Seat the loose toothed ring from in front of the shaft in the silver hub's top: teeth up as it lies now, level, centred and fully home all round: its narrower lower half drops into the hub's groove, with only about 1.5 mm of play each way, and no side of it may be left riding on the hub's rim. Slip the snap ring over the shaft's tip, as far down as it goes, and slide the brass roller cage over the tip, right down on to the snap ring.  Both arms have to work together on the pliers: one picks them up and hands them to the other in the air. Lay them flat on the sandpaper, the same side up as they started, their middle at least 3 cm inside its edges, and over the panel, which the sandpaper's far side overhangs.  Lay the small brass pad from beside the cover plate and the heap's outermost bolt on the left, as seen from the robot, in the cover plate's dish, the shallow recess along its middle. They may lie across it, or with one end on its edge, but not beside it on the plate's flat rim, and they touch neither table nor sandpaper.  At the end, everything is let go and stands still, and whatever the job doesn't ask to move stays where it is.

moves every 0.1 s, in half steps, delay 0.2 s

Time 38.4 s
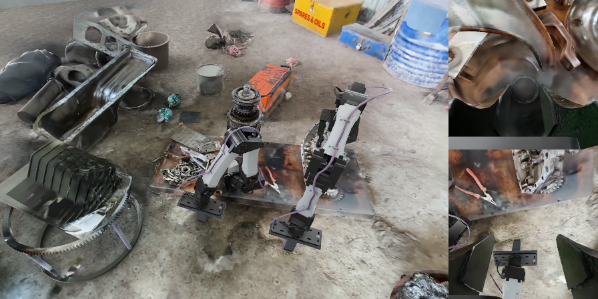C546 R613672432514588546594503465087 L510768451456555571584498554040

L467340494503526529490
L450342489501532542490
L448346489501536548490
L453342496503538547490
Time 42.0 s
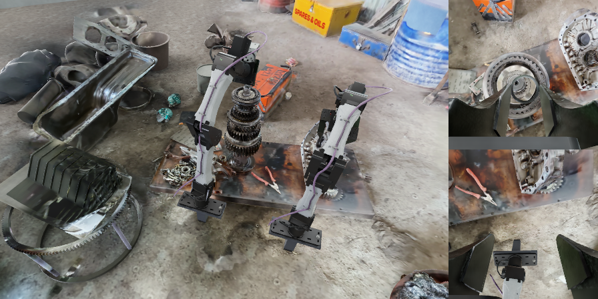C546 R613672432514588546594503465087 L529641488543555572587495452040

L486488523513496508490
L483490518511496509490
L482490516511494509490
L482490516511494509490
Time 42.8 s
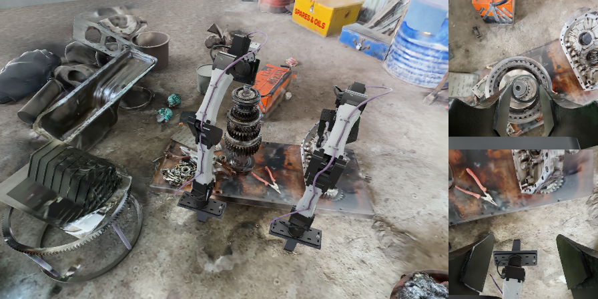C546 R613672432514588546594503465087 L529640491542554573587499450040

L497498503
hold
hold
L501502496
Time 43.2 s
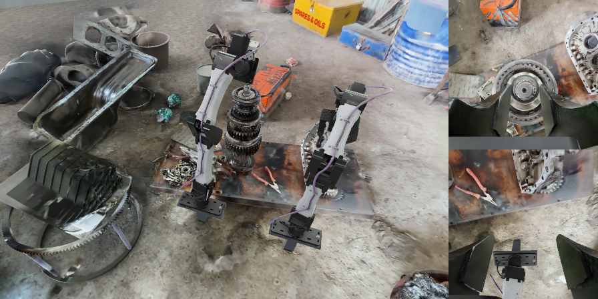C546 R613672432514588546594503465087 L528639492540552575588501452040

L501504496
L501504496
L501500496
L500492494
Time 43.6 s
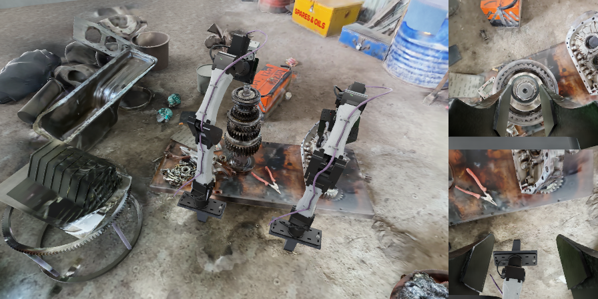C546 R613672432514588546594503465087 L528640492540554574588501452040

L500490494
L500490494
L498494492
L497500490
L496506489503500497490
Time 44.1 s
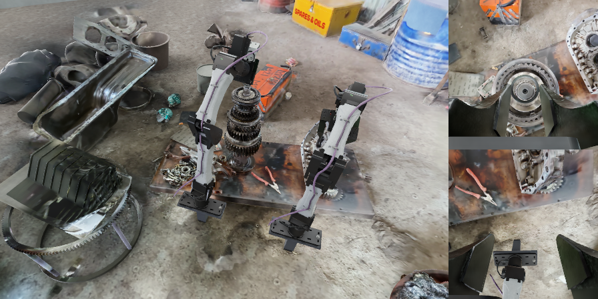C546 R613672432514588546594503465087 L528640492540554574588501452040

L498514494
L503510501
L507504508
L509504510
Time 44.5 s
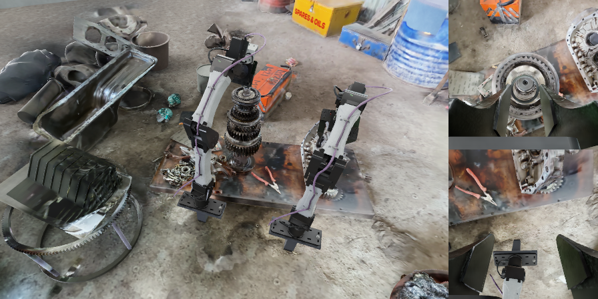C546 R613672432514588546594503465087 L526641489541552575588501452040

L507508508
L506510506
L504512507
L506512505
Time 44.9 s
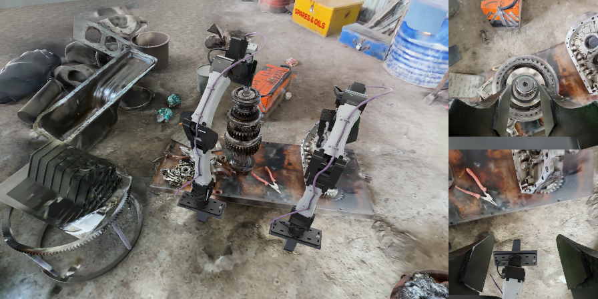C546 R613672432514588546594503465087 L526640490541551576588501452040

L504510505
L503506503
L503504503
L503504503
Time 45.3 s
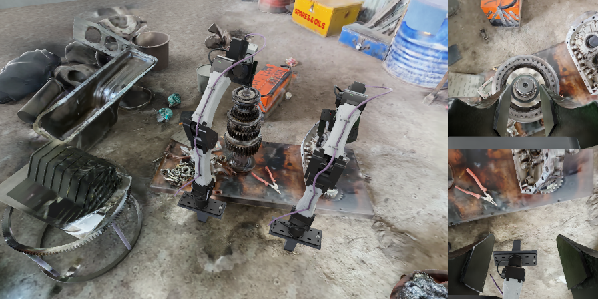C546 R613672432514588546594503465087 L527641490541551575588501452040

L503504503
L501504504
L501504504
L501504504
L503504503
L503504501
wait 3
L501506502
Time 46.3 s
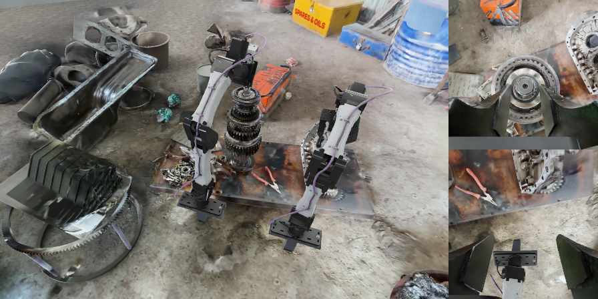C546 R613672432514588546594503465087 L527641490541552575588501452040

L504514505
L503522503
L499518498503500497490
L497510497507500496490
L497500497511500494490
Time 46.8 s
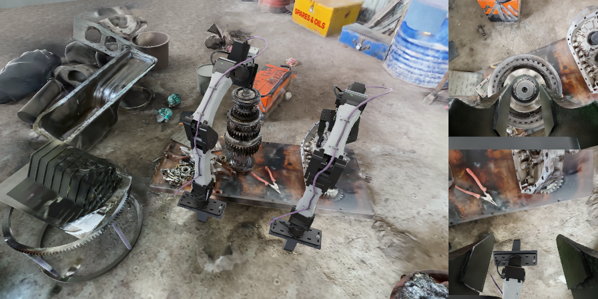C546 R613672432514588546594503465087 L528647492540555573588501452040

L498488494512500492490
L498482494514500491490
L496486495511500494490
L496492495509500495490
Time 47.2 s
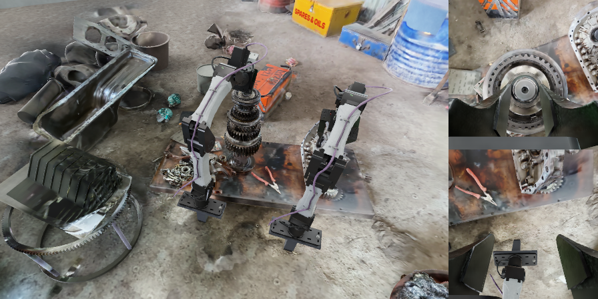C546 R613672432514588546594503465087 L528651492540555574588501452040

L496498495507500496490
L496500495506500498490
L499500496
L499500496
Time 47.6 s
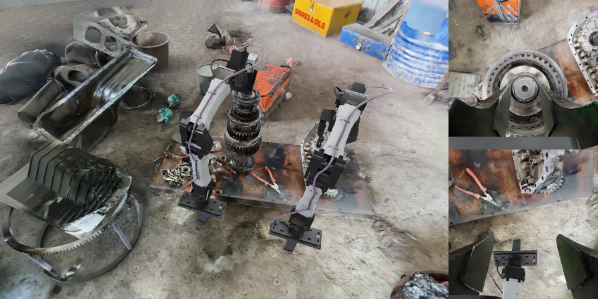C546 R613672432514588546594503465087 L528651491541551575588500452040

L497500497
L495500497
L495500497
L495500497
L495500497
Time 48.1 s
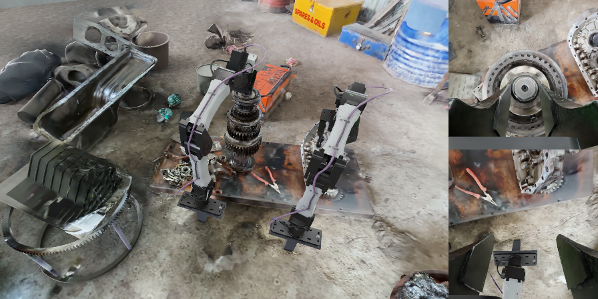C546 R613672432514588546594503465087 L528651491541551576588500452040

L495500497
L497500497
hold
L497500497
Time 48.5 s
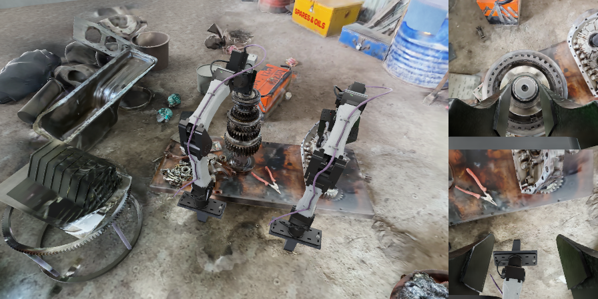C546 R613672432514588546594503465087 L528651491541551576588500452040

L496500499
L496500499
L497500497500500500514
L497500497500500500514
L497500497500500500511
L499494496
L501492496
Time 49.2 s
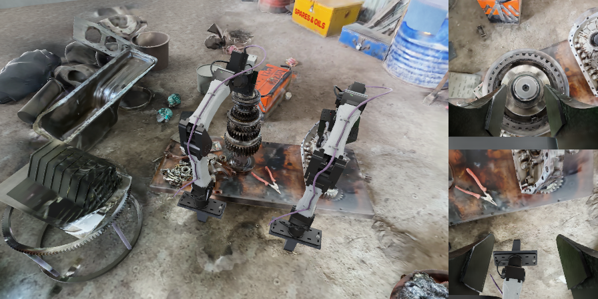C546 R613672432514588546594503465087 L527652491540551576588501453053

L501492497
L501462497
L501432497
L499416496
L494438494493498504500
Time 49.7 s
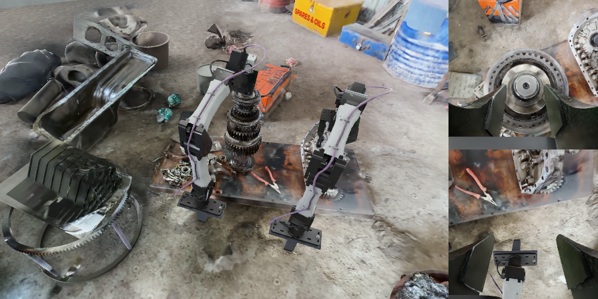C546 R613672432514588546594503465087 L527646491541548577588501453053

L467496475478490511500
L442536462469480516500
L424558451464474518500
L413556452466466513500
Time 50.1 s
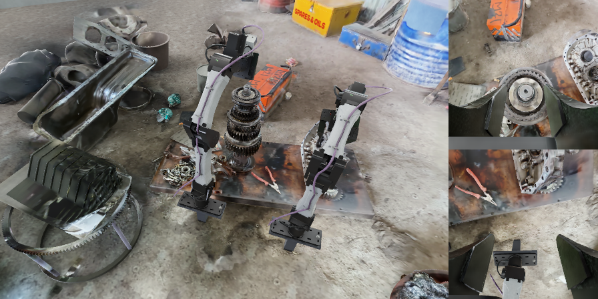C546 R613672432514588546594503465087 L525633489540545580589501455053

L409546451471462507500
L416544455475464506500
L419554463472462505500
L421566470470460505500
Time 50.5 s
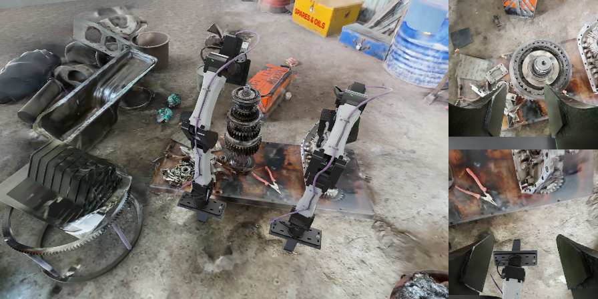C546 R613672432514588546594503465087 L512638482525557578595502468053

L437566480472466505500
L441572487470464503500
L443574493471462503500
L450566495473466502500
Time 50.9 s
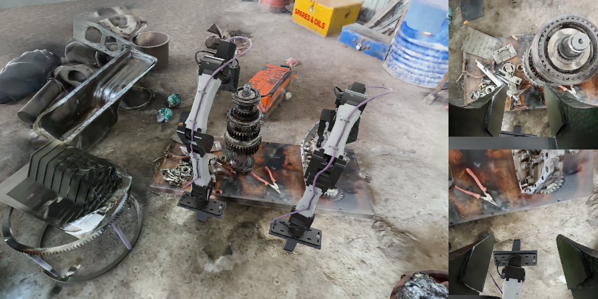C546 R613672432514588546594503465087 L503646478512566574599501483053

L454572500473466500505
L456576506474464498505
L460572506477468499500
L466574513478466497500
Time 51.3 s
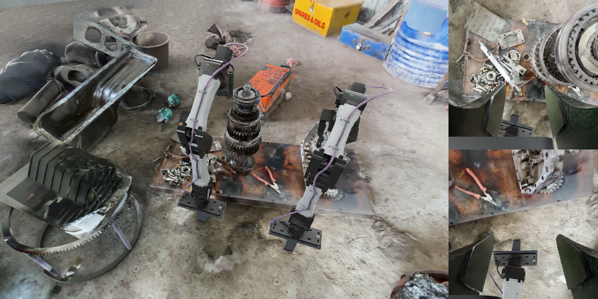C546 R613672432514588546594503465087 L495658478498577564600502501058

L471570522480466496500
L472568524482466495500
L474574529482466495500
L478588536479464494500
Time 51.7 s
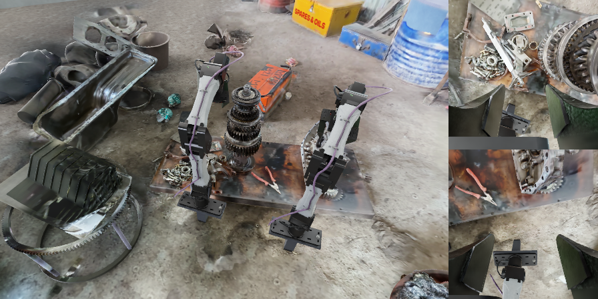C546 R613672432514588546594503465087 L491666478491582556599502513058

L480586536477466495500
L481592538477464493505
L482594535477462493505
L484588528479466492500
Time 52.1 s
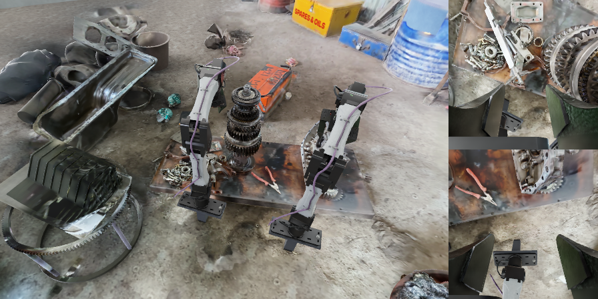C546 R613672432514588546594503465087 L487679482485588545596501529061

L486594528478464490500
L486598528478462490500
L489592525478466490500
L493598523477466488500
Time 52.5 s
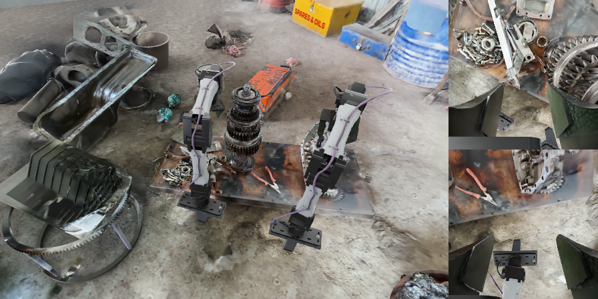C546 R613672432514588546594503465087 L485689485482591536591501542062

L496602520477464486500
L499596515478466484500
L503600516477464482500
L505604515477464480500
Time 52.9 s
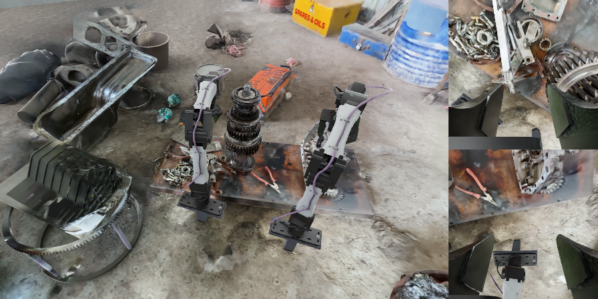C546 R613672432514588546594503465087 L483701488480594526583503555062

L508602512477466482500
L510608512477464480500
L516608510479464479500
L516606510479464479500
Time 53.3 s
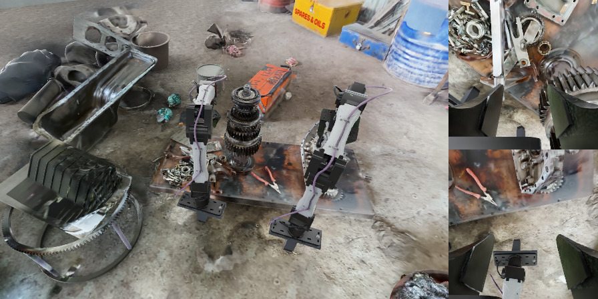C546 R613672432514588546594503465087 L483714492483597516573501568062

L519610507478464478500
L523612505478462478500
L524612503478462478500
L530614501478462478500
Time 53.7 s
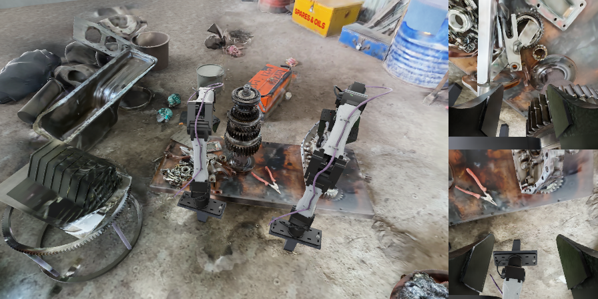C546 R613672432514588546594503465087 L485728495489599509562500578062

L533612498480462477500
L536608495481464479500
L530588490481470481500
L530578488482474483500
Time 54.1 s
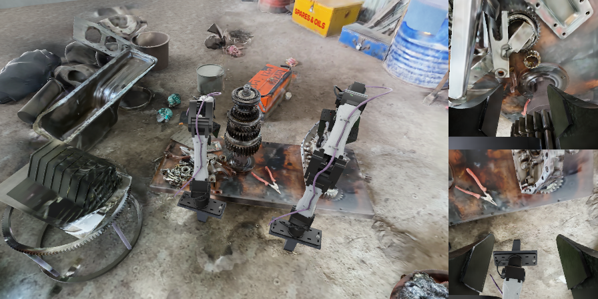C546 R613672432514588546594503466087 L488740497494600505551499586062

L531570484483476485500
L531568478483480486500
L529566474481482487500
L525560473482484489500
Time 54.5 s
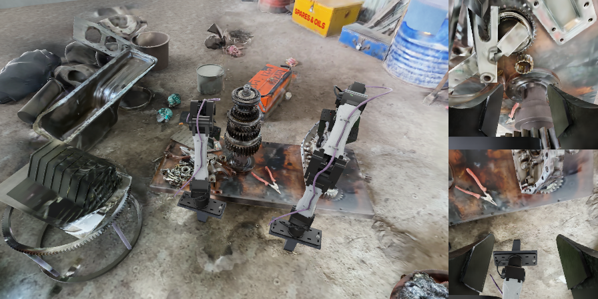C546 R613672432514588546594503466087 L491747499499600504542497590062

L525554473482486489500
L526550469480488490500
L526550469480490490500
L525550467480490490500
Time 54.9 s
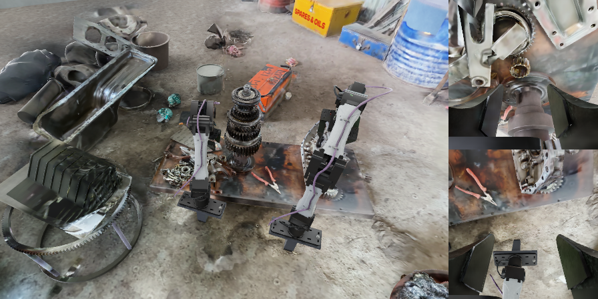C546 R613672432514588546594503466087 L492751500501600505537495593062

L525552465479490492500
L522546464479492492500
L520540464479494492500
L518536463479496494500
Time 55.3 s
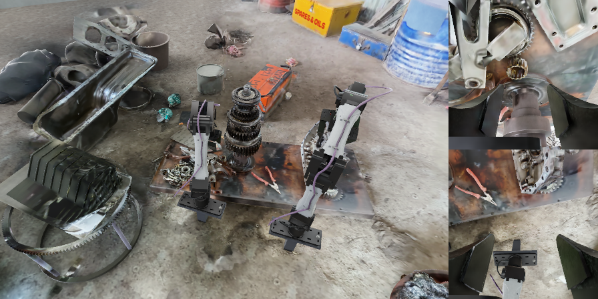C546 R613672432514588546594503466087 L494753500503600504534495594062

L515534462479496494500
L515534462479496494500
L513536462479496494500
L511530463482498495500
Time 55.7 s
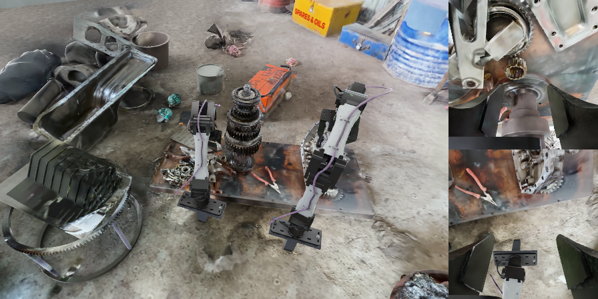C546 R613672432514588546594503466087 L494754500504600504533495594062

L507518470486498496500
L505504482491500499500
L501498489
L499498492
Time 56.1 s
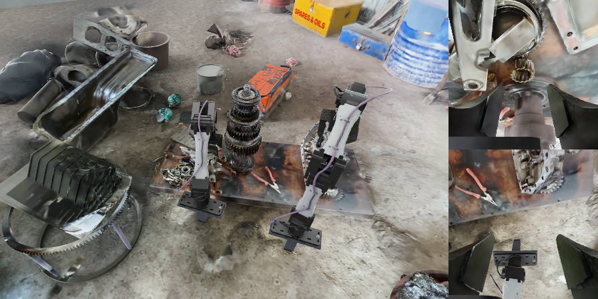C546 R613672432514588546594503466087 L496758496506600498532500595062

L498498494
hold
L499496503
L499498504
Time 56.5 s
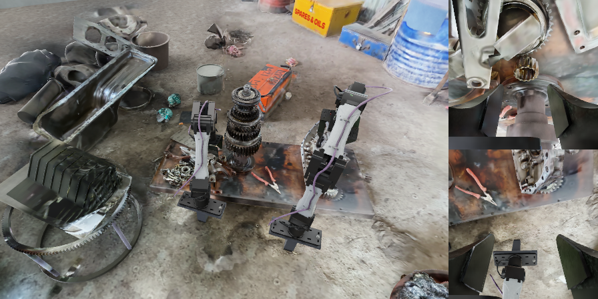C546 R613672432514588546594503466087 L496758495506600495532503595062

L500498506
L500498506
L500498506
L500496506
L500496506
L500498506
L499498504
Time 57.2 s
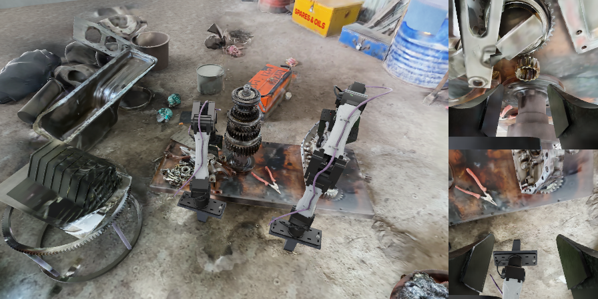C546 R613672432514588546594503466087 L496758495506600495532503595062

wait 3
L510520499500496500500
L518534496
L518538496500494500500
L516542499502492499500
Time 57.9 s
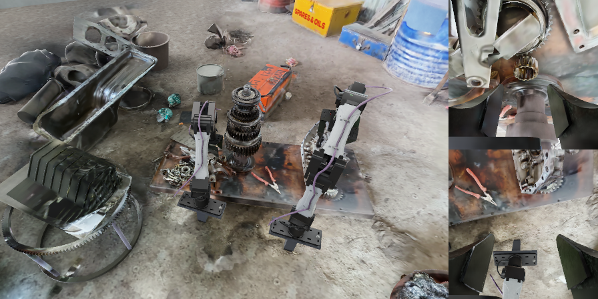C546 R613672432514588546594503466087 L497759495506600494533503595062

L512540498504492499500
L511540496504492499500
L509536495502494499500
L508532498
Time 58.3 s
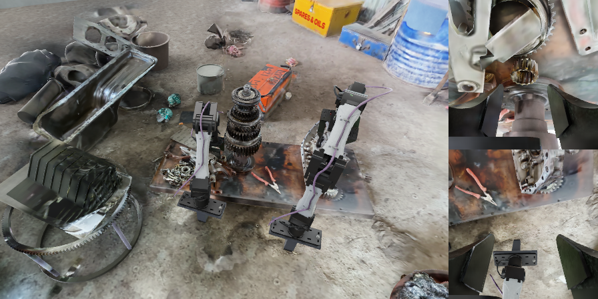C546 R613672432514588546594503466087 L500763495506600494531504595062

L506530498
L506530498
L507530496
L506532494
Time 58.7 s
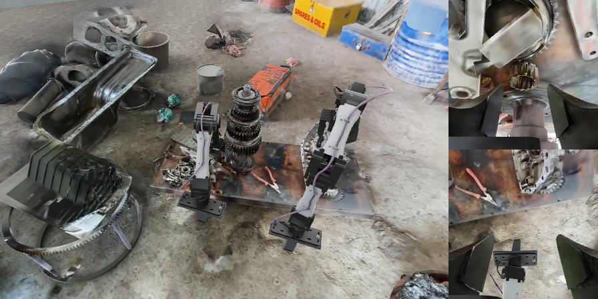C546 R613672432514588546594503466087 L501766495506600495530503595062

L504526492
L502520493
L500516494
L500514494
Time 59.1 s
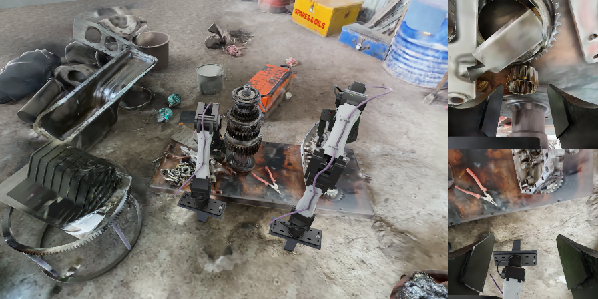C546 R613672432514588546594503466087 L502768495506600495530503595062

L500514494
L501512496
L500506500
hold
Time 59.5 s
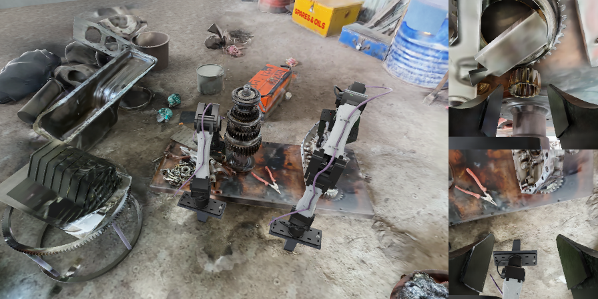C546 R613672432514588546594503466087 L502769494506600495529503596062

hold
hold
hold
L501500497500500500467
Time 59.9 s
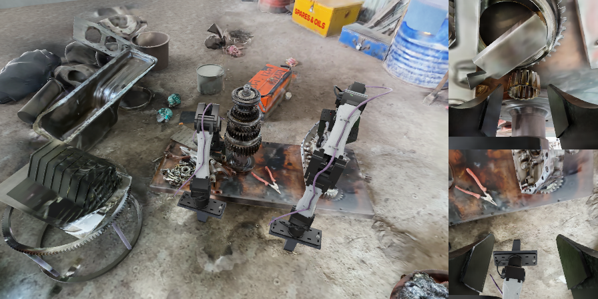C546 R613672432514588546594503466087 L502770494506600496529502596062

L501500497500500500467
L502500499500500500480
L500500500500500500487
L500498500500500500487
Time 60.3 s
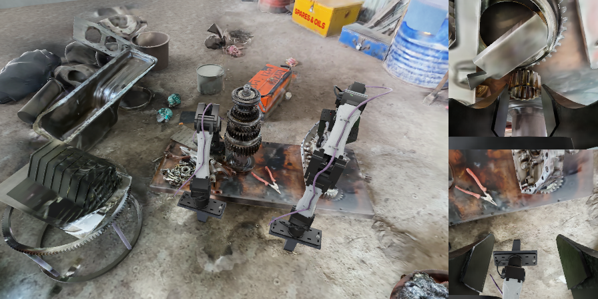C546 R613672432514588546594503466087 L502770494506600496529502596044

L500498500500500500487
R487524511504496499500 L494478502
R473548521508490498500 L490458503
R462566531511486496500 L485440505
R461558542520486491500 L476424518499504498490
R466550551529490491500 L474410536501506496490
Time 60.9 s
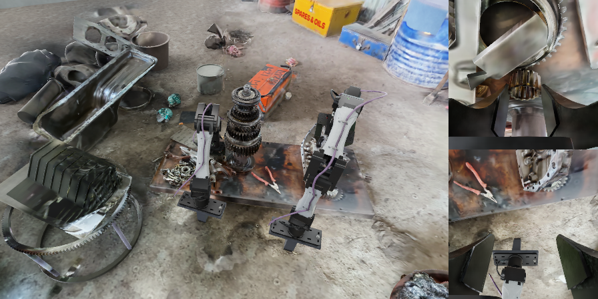C546 R607682433509589544596504472087 L501770493506600494529504596044

R470550556530490490500 L466398557505510494490
R482528550527496492500 L472414545505508494490
R483530552525496494488 L471428534501512496490
R479534553527494493488 L471440528494516495490
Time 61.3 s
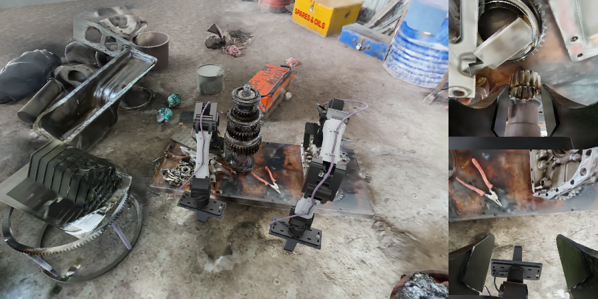C546 R601692436507587550598504479087 L498761501507600497530501595044

R470552550525492494492 L465438543494518494490
R478532543523494495500 L469456533494516495490
R480528548525496494489 L464468520491516497490
R478530551527494493489 L462472514489518497490
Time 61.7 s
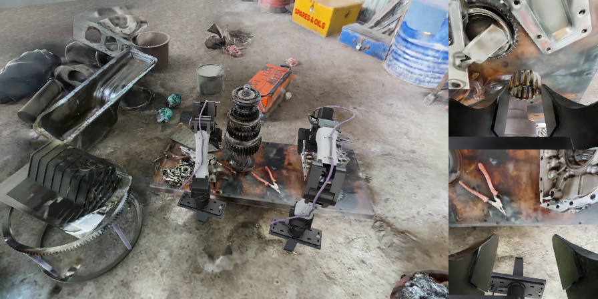C546 R596702440504584554599504486076 L495754510508600499535498594044

R466546551528492495493 L457468530491522497490
R479530545523496495500 L461468523493518498490
R480526548526496496489 L452474515495520504490
R480528555530496495489 L446482507494522508490
